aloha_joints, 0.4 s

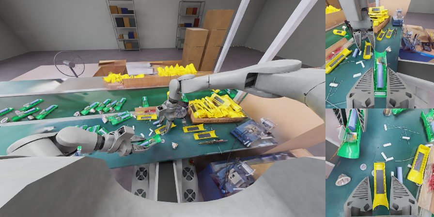R joints 11 -31 -105 -100 19 -32 58, 278 15 34, -13 22 -97, 86 51 0, 79. L joints 129 55 -27 -151 -25 40 -36, 127 122 86, 31 -60 -74, -89 -46 0, 47. Base. Head 0 44. Camera -117 24 620, 71 0 -70, 0 -100 1
[2.252, 0.967, -0.478, -2.634, -0.438, 0.700, -0.620, 0.39, 0.200, -0.547, -1.832, -1.745, 0.339, -0.553, 1.010, 0.66, 0.000, 0.000, 0.000, 0.000, 0.771]

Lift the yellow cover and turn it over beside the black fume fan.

[2.252, 0.966, -0.478, -2.635, -0.438, 0.700, -0.620, 0.02, 0.186, -0.538, -1.837, -1.727, 0.331, -0.536, 1.001, 0.30, 0.000, 0.000, 0.000, 0.000, 0.771]
